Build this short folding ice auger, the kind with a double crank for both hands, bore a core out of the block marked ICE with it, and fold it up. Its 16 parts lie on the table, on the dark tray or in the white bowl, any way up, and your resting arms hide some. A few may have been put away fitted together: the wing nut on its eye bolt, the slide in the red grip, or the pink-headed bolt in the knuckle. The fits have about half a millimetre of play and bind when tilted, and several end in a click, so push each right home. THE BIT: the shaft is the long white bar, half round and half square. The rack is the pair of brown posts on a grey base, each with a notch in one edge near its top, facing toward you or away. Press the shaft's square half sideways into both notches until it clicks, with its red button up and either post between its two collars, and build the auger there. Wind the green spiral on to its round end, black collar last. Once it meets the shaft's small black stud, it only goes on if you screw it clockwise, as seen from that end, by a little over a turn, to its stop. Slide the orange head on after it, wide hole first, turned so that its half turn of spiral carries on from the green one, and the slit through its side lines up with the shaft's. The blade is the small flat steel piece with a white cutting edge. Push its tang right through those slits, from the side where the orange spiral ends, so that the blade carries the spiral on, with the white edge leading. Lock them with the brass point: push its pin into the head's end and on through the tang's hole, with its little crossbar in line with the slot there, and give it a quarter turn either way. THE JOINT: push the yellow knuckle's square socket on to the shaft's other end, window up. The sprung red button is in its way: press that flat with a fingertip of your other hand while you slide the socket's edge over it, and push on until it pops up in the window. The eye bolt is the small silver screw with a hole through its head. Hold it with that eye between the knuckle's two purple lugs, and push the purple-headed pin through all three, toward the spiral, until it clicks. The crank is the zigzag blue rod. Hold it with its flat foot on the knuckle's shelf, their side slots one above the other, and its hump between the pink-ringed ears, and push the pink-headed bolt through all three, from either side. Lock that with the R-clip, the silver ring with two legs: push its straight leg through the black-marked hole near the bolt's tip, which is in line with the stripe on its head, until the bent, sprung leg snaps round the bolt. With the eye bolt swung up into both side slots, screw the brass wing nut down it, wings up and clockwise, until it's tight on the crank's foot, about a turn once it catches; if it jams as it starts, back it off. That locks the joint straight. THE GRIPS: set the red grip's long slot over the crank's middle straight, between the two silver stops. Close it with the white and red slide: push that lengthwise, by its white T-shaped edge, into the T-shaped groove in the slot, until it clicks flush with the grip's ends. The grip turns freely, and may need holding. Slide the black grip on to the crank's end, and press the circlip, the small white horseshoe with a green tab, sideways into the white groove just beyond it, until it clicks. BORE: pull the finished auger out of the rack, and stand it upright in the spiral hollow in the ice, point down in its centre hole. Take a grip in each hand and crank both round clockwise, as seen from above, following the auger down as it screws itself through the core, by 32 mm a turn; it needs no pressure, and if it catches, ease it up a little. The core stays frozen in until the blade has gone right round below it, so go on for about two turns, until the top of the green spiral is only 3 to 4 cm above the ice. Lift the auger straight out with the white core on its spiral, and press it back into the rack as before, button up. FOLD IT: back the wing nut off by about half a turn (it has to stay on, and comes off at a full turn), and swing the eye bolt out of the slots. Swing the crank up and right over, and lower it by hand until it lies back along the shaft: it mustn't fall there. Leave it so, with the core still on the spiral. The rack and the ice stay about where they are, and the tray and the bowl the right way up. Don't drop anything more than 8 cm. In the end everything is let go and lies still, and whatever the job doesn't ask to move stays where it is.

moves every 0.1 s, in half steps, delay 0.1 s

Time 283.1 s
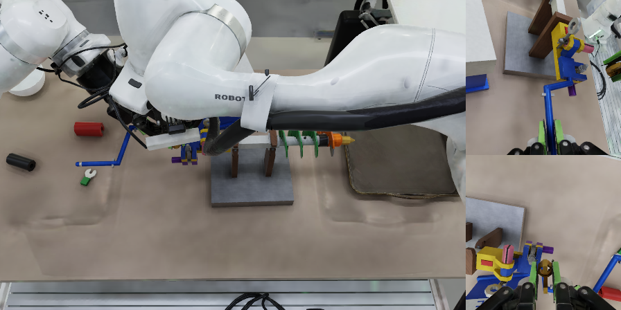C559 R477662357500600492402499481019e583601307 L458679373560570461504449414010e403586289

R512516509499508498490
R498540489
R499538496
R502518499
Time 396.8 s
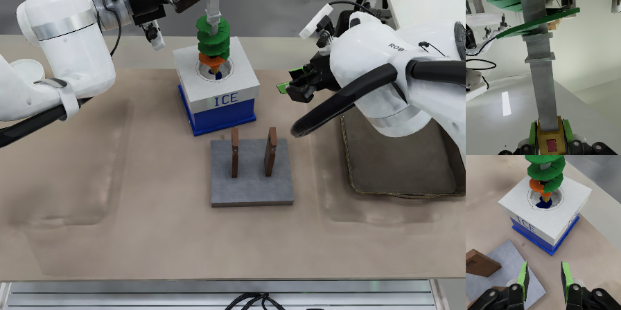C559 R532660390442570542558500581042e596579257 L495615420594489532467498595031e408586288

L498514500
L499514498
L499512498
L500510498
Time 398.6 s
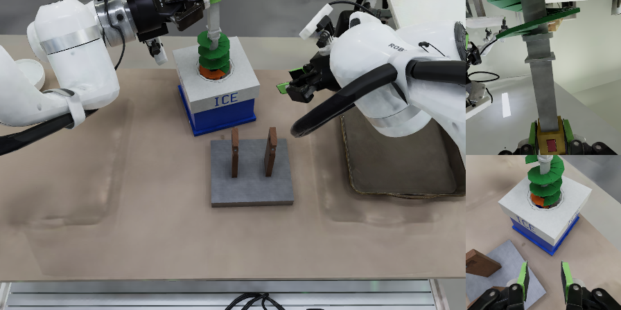C559 R532660390442570542558500581042e596579257 L495626420594489532467499595031e409588290

hold
hold
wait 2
R501456521501502502500
R505410540503504503500
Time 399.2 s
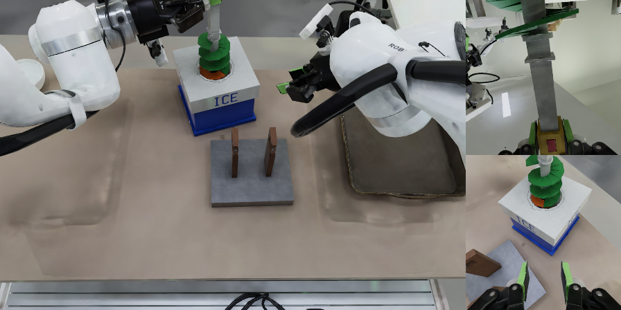C559 R532657392442569543559500581042e596579257 L495626420594489532467499595031e409588291

R507384549503504505505
R506396545503502505505
R501402546503504505500
R499398547503504505500
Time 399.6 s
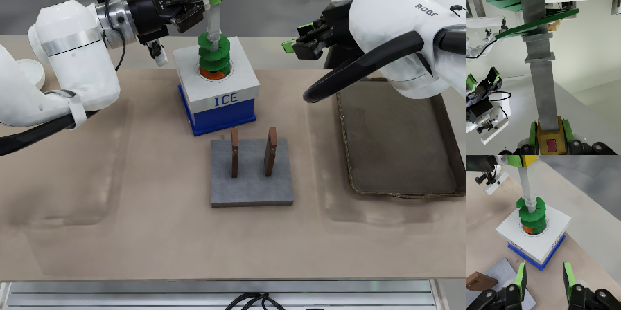C559 R533633401440565547562499579047e597579257 L495626420594489532467499595031e409588291

R497396545503504503500
R497396545505506505500
R491396545505506505500
R488398542505506505500
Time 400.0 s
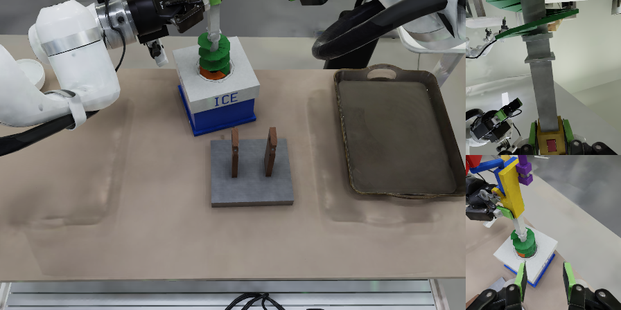C559 R532610410440560553565498576047e597579262 L495626420594489532467499595031e409588291

R484396541504506507500
R480396540506506508500
R473398537506506508500
R467398535506508508500
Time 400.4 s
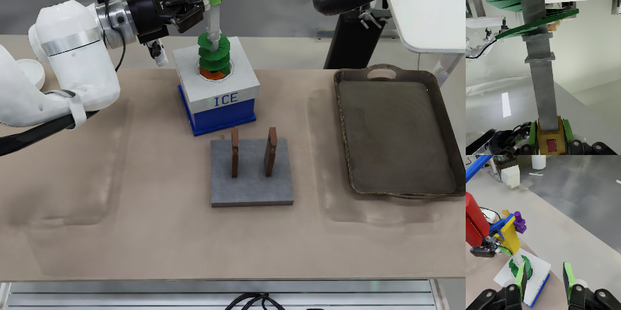C559 R528587418439553559569498573047e596580268 L495626420594489532467499595031e409588291

R455400526508508510500
R445402524510510511500
R429414512512510511500
R419422505512510511500
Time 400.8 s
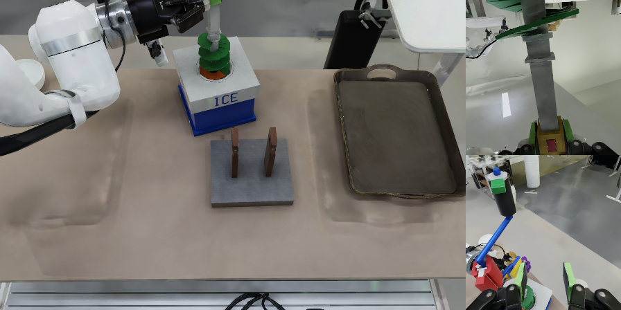C559 R518569422439545565572499569047e593582275 L495626420594489532467499595031e409588291

R406444490511510513500
R401460482511512513500
R441484488506508508500
R487498501
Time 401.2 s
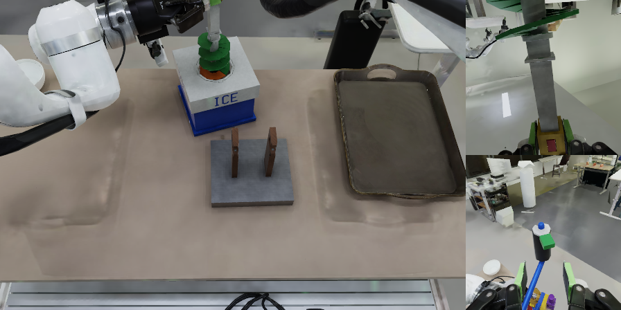C559 R497557417440533573577500564047e589583278 L495626420594489532467499595031e409588291

R518500511
hold
R497500497
hold
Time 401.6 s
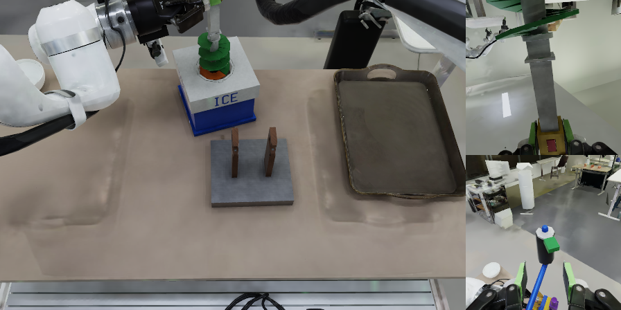C559 R499557419440533573577500563047e589583279 L495626420594489532467499595031e409588291

hold
hold
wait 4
R486510515
R474518531
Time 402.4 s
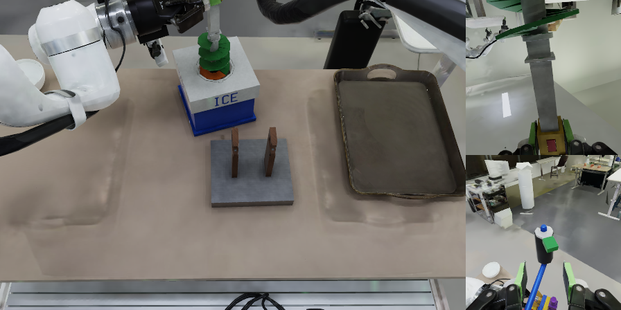C559 R499558419440534573577501563047e588584280 L495626420594489532467499595031e409588291

R476514529
R482506524500498500500
R484504517
R478510522
